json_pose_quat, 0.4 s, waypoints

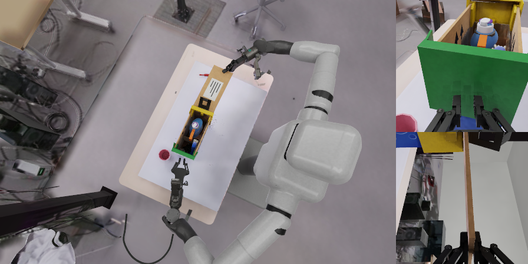R 403 -335 216, 52 85 -1, 0 1 100, 5. L 409 171 168, 30 -94 -17, -95 -30 0, 16. Camera 313 192 1240, 8 -17 -98, -91 -42 0
{"right": {"position": [0.403, -0.335, 0.216], "rotation": [0.193, 0.188, 0.685, 0.677], "gripper": 0.005}, "left": {"position": [0.409, 0.171, 0.168], "rotation": [0.379, 0.617, -0.454, 0.519], "gripper": 0.016}}

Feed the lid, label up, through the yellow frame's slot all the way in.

{"right": {"position": [0.409, -0.332, 0.215], "rotation": [0.188, 0.183, 0.686, 0.679], "gripper": 0.000}, "left": {"position": [0.408, 0.170, 0.168], "rotation": [0.380, 0.616, -0.455, 0.518]}}
